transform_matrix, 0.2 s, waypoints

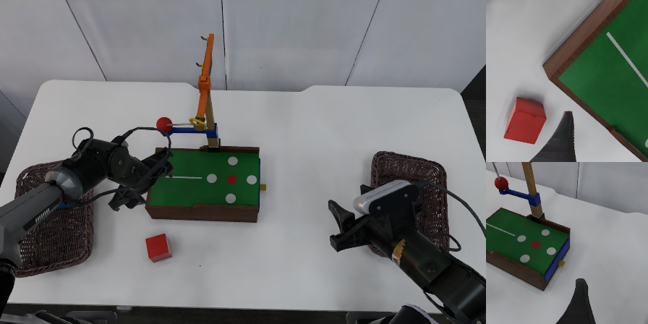R 212 -212 319, 77 34 -53, 41 -91 1, 61. L 309 180 172, 21 -14 -97, 68 -70 24, 75. Camera -20 -15 884, 48 -1 -88, -1 -100 1
right matrix: 0.484 0.409 0.774 0.212 0.222 -0.913 0.343 -0.212 0.846 0.005 -0.533 0.319; gripper: 0.061
left matrix: 0.707 0.675 0.211 0.309 0.705 -0.696 -0.135 0.180 0.055 0.244 -0.968 0.172; gripper: 0.075

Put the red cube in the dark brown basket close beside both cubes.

right matrix: 0.484 0.410 0.773 0.212 0.223 -0.912 0.343 -0.212 0.846 0.007 -0.533 0.319; gripper: 0.062
left matrix: 0.862 0.497 0.102 0.255 0.504 -0.861 -0.064 0.179 0.056 0.107 -0.993 0.130; gripper: 0.076
